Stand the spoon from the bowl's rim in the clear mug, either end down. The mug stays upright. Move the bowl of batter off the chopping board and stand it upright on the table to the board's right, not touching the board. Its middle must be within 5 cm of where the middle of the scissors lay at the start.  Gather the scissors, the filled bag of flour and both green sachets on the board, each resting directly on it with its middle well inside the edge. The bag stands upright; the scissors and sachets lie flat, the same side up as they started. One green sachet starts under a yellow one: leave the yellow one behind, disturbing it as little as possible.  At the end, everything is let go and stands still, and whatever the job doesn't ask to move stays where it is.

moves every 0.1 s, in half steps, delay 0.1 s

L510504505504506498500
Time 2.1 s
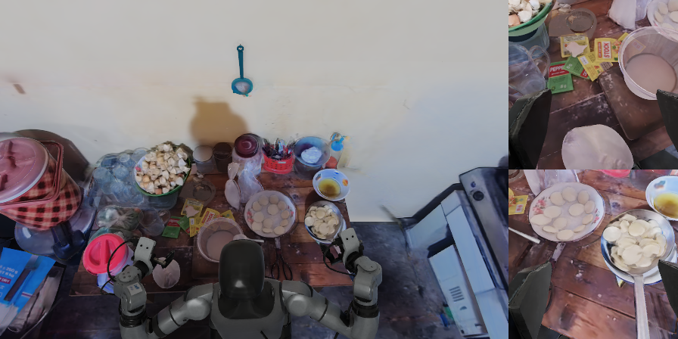C557 R563738337466558574592504539080e574733271 L426739331529557577594498466080e419740268

L521506512508512495500
L543514523515524491494
L558520530517532487494e508534501
L570524535515534485491e508534507
L576524535513534483494
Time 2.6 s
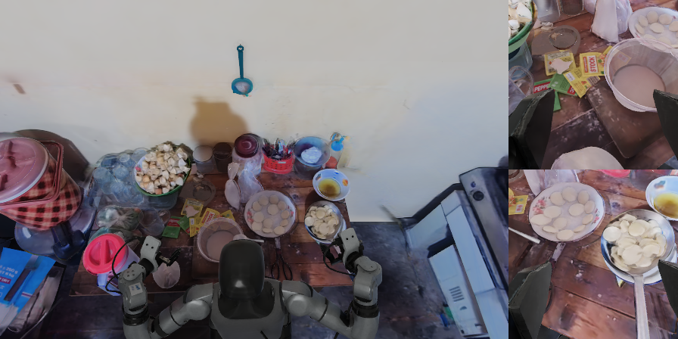C557 R563738337466558574592504539080e574733271 L433742335542548577589496454074e419745269

L564518529511526487500
L562520526505522486493
L568520529501522488493
L578522533499524488500
L557518520499518492500
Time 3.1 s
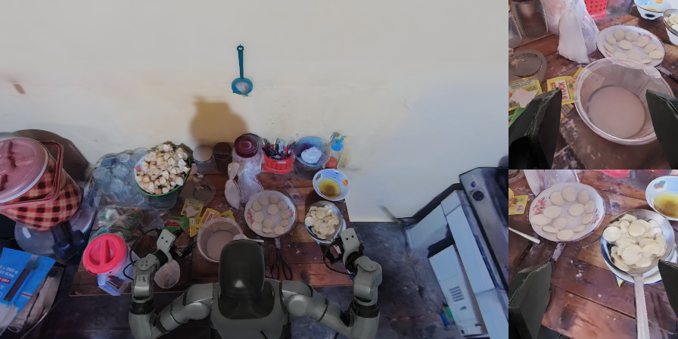C557 R563738337466558574592504539080e574733271 L445746342559538572579491440064e420750273

L557518518494516494492
L565520523494518496492
L578522527492522497500
L557518518494516498500
L557520514492516501493
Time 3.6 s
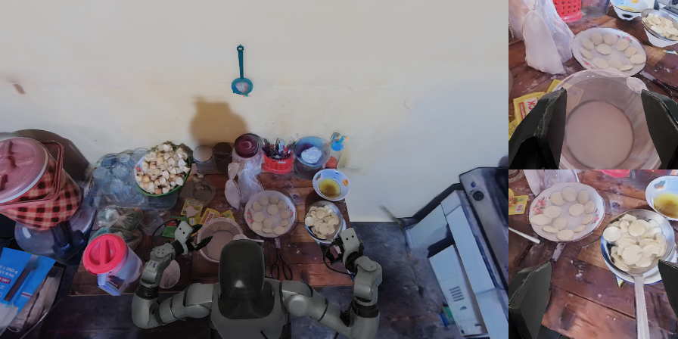C557 R563738337466558574592504539080e574733271 L460750349570537561569486429056e417750284

L563522516490518505493
L573524519487522509500
L575532515485524515495
L575538511482526523495
L550532503483518517500e506466563
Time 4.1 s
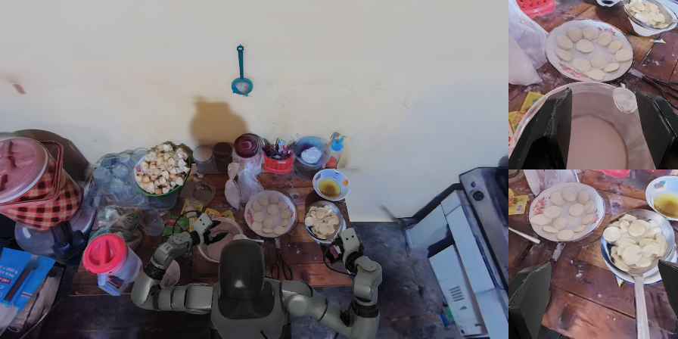C557 R563738337466558574592504539080e574733271 L475753354576545547558488419047e416745298

L538540497480516523500
L540538497482518529500
L546530497488524535495
L537542493483522539495
L527540492487520541495
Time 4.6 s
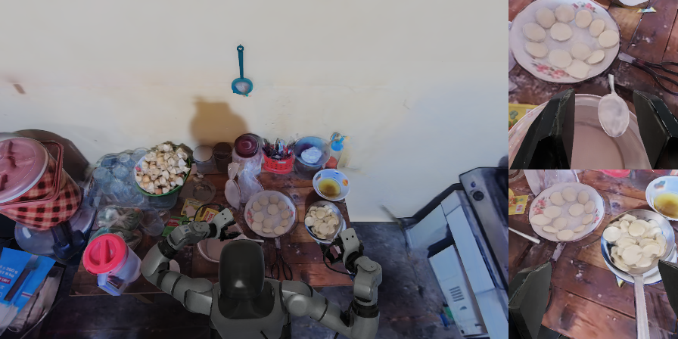C557 R563738337466558574592504539080e574733271 L487759354571564530546490412043e422739317

L524532494491520543500
L520528495493520544500
L516524495495518544500e555450550
L512524499499516544500e553446540
L512522499501516542500
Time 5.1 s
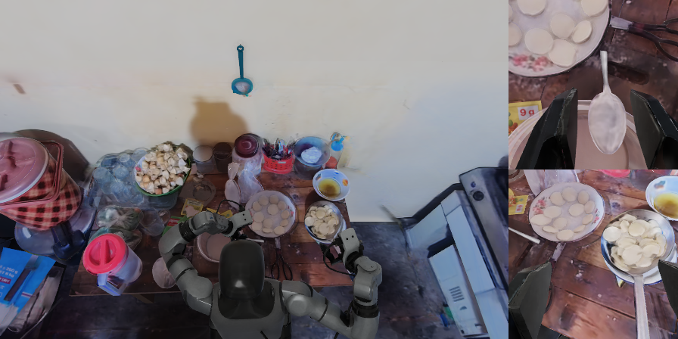C557 R563738337466558574592504539080e574733271 L493765353553583516533497406039e434734331

L514522495499518540494
L508514501503514536494
L503506508506508528500
L501502508508508523500e534458506
L503500510508508523500e534454502
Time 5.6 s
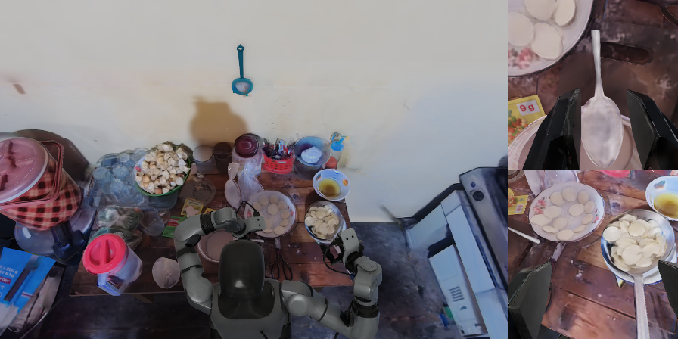C557 R563738337466558574592504539080e574733271 L496770351527596510520504402034e448726337

L508502505508510523500
L508504503505506518500
L506498504507506517500
L506496506507506517500e532464496
L506494506507504511500e522466496
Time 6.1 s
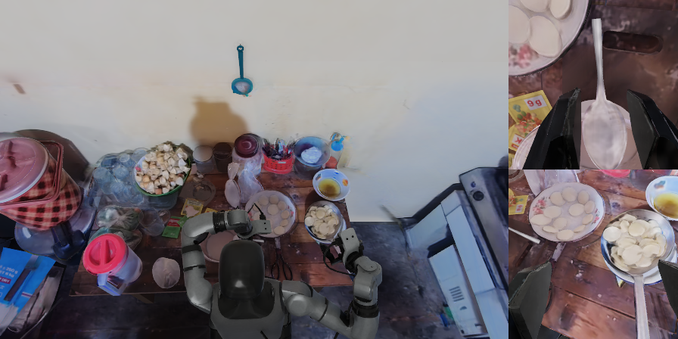C557 R563738337466558574592504539080e574733271 L497772351512599511512510401034e455721338

L503494508
L504494502
L506488506
L508488507
L508488507
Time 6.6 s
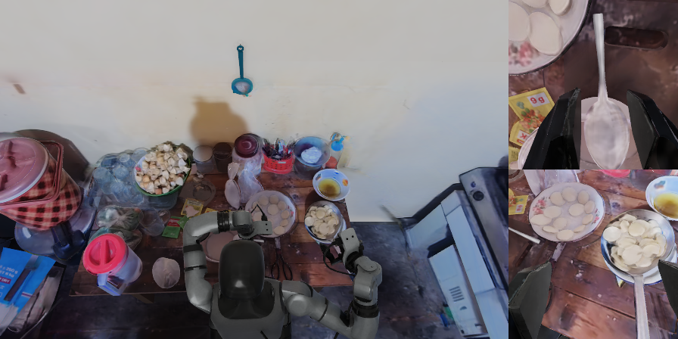C557 R563738337466558574592504539080e574733271 L497773351509599512511511401034e457718338

L506490504
L504492502
L504494502
hold
hold
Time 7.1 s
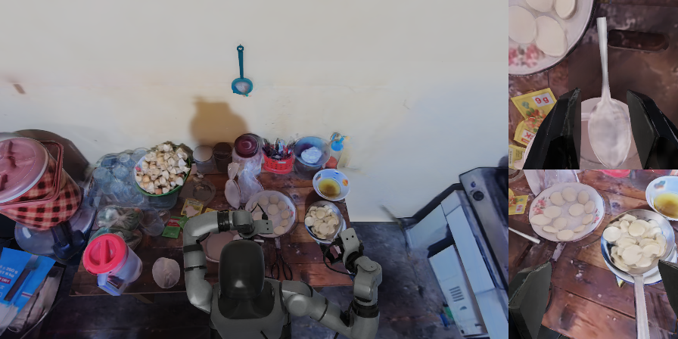C557 R563738337466558574592504539080e574733271 L498772352509599514511513401034e457717338

hold
L500512500500500504500
L500524500499500508500
L498534502499500512493
L494536504499498514493e524498500
L494532506499496512500e524492498
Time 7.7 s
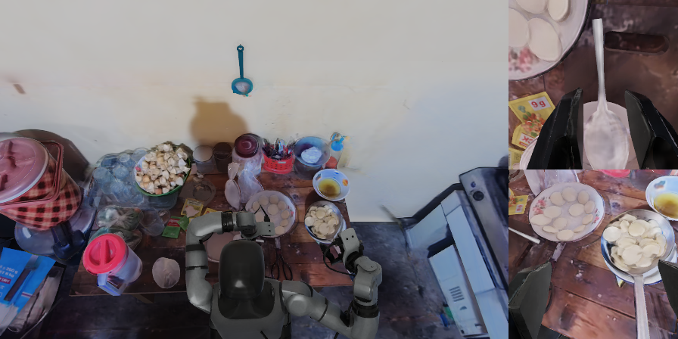C557 R563738337466558574592504539080e574733271 L499775352506599513509513401030e460718338

L494528504497496510500
L494524500497498508500
L496518502500498506500
L494516502500498506500
L494518502500498506500e514494497
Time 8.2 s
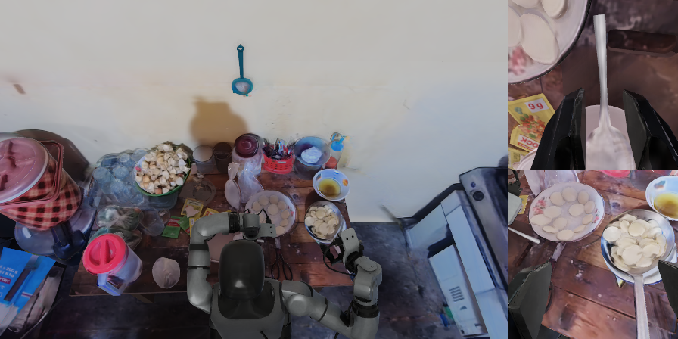C557 R563738337466558574592504539080e574733271 L499779352500599513510513401028e464718338

L494520502499498508500e516492497
L494518500498498506500
L494512500
L494506502
L494504502500498502472
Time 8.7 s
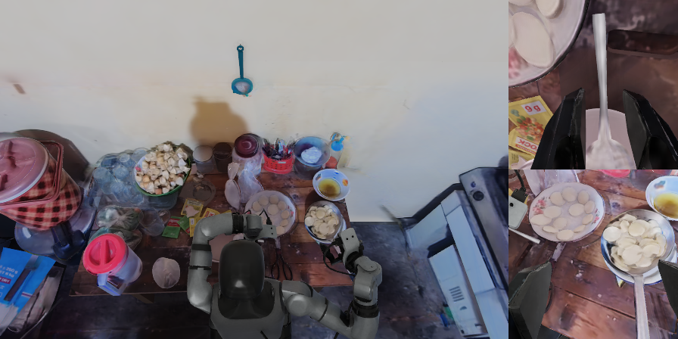C557 R563738337466558574592504539080e574733271 L499782352497599513509513401028e466717338

L496504500500498502472
L496504500500498502486
L496504502500500502494
L496504500500500502494
L496504500500500502494
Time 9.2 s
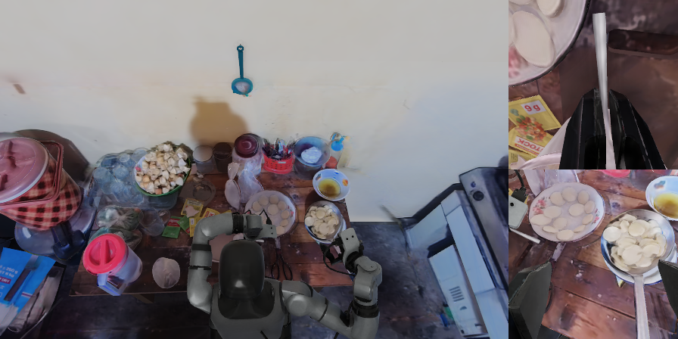C557 R563738337466558574592504539080e574733270 L499782352497599513510513401007e466716338

L496502500
L496502500
L498502500
L498502500
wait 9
L498490500
L498478500
L494450504
Re493484483 L493428510
Re491482479 L493434512504502498494
R496496502 L485440521510506503494
R498492504 L476438530518510507494e488446473
